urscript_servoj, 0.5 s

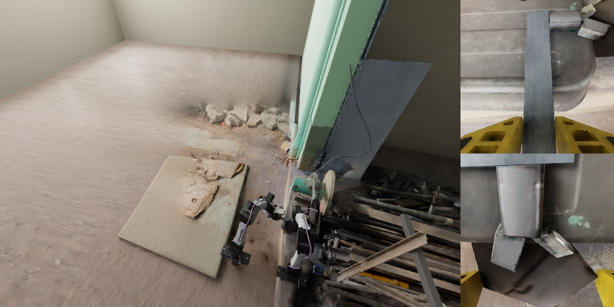R joints 10 95 66 -61 0 9, 280 -146 220, 0 1 -100, 2 -100 -1, 86. L joints -17 110 71 -28 46 63, 362 -32 226, 6 -76 -64, -100 -3 -6, 23. Camera -610 5 1739, 68 26 -68, 36 -93 0
servoj([0.1832, 1.6539, 1.1438, -1.0594, -0.0082, 0.1641]) # right
rq_move(23) # right
servoj([-0.2905, 1.9243, 1.2406, -0.4803, 0.8007, 1.1053]) # left
rq_move(192) # left

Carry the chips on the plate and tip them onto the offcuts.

servoj([0.1883, 1.6421, 1.1311, -1.0477, 0.0059, 0.1681]) # right
rq_move(67) # right
servoj([-0.2874, 1.9242, 1.2435, -0.4800, 0.8095, 1.1065]) # left
rq_move(241) # left
